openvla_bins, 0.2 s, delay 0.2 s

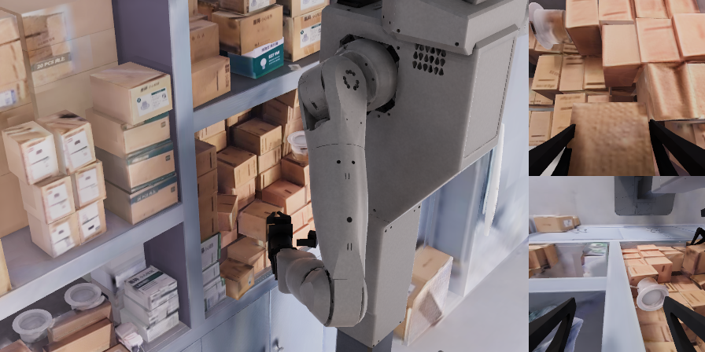R 289 -242 2031, -3 89 46, -69 32 -65, 90. L 35 137 2003, -10 -46 88, 0 88 47, 72. Camera 1284, 0 -87 -49

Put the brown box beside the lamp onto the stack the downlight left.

128 128 128 128 128 128 253 136 127 142 128 132 131 191
